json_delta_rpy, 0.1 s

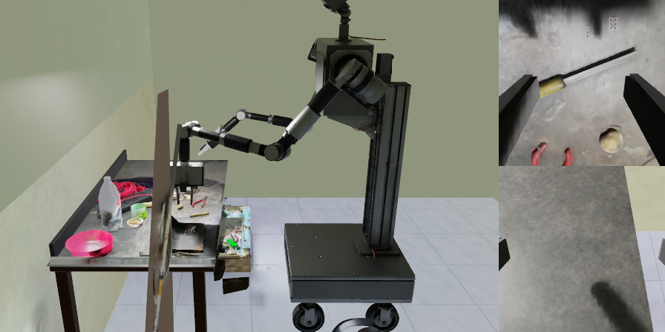R 716 -412 73, 74 0 -67, 0 -100 0, 82. L 710 280 86, 4 -2 -100, 100 1 4, 45. Base. Camera 441 2038 881, 1 -94 -34, -100 -1 0

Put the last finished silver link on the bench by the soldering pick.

{"left": {"position": {"x": -1.0, "y": -1.1, "z": 6.0}, "rotation": {"roll": 0.2, "pitch": 0.0, "yaw": -0.1}, "grip": 0.54}}
